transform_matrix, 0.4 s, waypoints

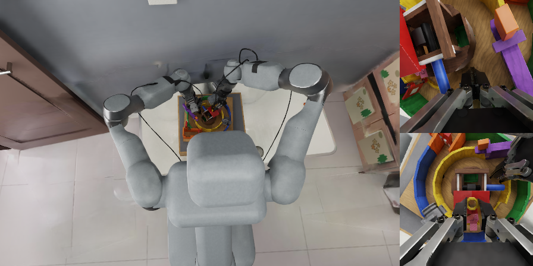R 451 -47 196, -16 27 -95, 87 50 -1, 18. L 471 27 108, -17 -30 -94, -28 93 -25, 0. Camera -43 50 1316, 31 -1 -95, -5 -100 0
right matrix: -0.469 0.869 -0.160 0.451 0.826 0.496 0.269 -0.047 0.313 -0.006 -0.950 0.196; gripper: 0.018
left matrix: -0.945 -0.280 -0.169 0.471 -0.221 0.928 -0.300 0.027 0.241 -0.246 -0.939 0.108; gripper: 0.000

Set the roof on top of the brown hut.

right matrix: -0.468 0.870 -0.155 0.450 0.828 0.493 0.267 -0.044 0.309 -0.003 -0.951 0.197; gripper: 0.015
left matrix: -0.943 -0.284 -0.172 0.469 -0.226 0.929 -0.294 0.029 0.243 -0.239 -0.940 0.104
